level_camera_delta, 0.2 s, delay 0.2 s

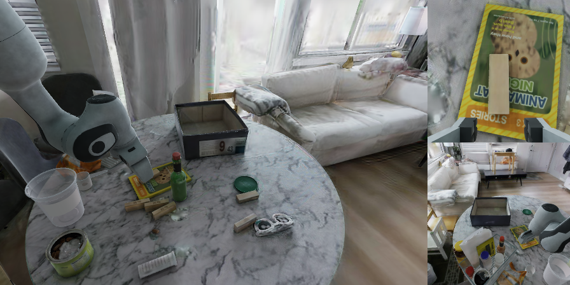R -241 507 559, 12 99 12, 70 0 -72, 41. Camera 568, 2 56 83, 100 -3 0

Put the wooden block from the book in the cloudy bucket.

R501514504500500500501
